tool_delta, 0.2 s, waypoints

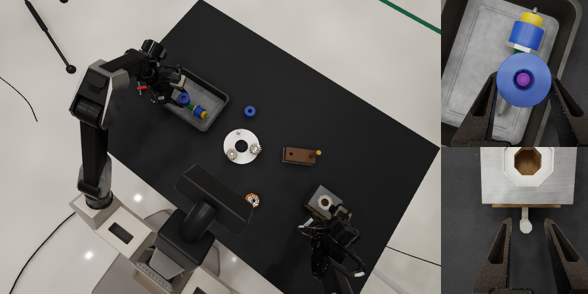R 327 780 -68, 31 85 42, 79 1 -61, 33. L -137 758 352, 61 77 -19, -29 -1 -96, 43. Camera 855, 0 98 22, 100 0 0

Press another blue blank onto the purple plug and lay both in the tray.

R502500499500500500501 L472457506509500487457
